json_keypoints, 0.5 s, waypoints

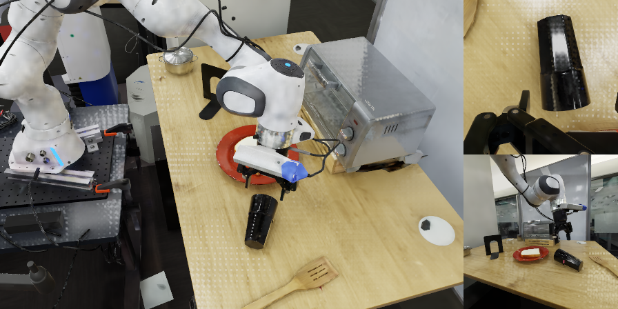R 576 -342 125, -11 -14 -98, -85 52 2, 88. Camera 420 -932 902, 9 68 -73, 99 -13 -1
{"arm": {"points": [589.1, -324.8, 242.6, 621.8, -369.9, 123.5, 530.0, -313.9, 125.7]}}

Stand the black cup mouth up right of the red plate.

{"arm": {"points": [594.5, -297.8, 241.8, 633.6, -342.9, 124.6, 535.2, -299.5, 124.5]}}
